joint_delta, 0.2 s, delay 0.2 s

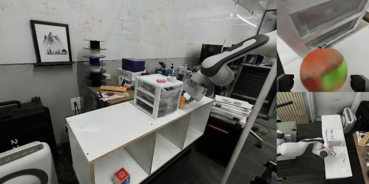R joints -59 55 44 -104 -9 151 -32, 649 -160 357, 28 42 -86, 82 -58 -2, 78. Camera 268 534 668, 71 -61 -37, -63 -78 7

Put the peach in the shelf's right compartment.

R505527502522501510493500
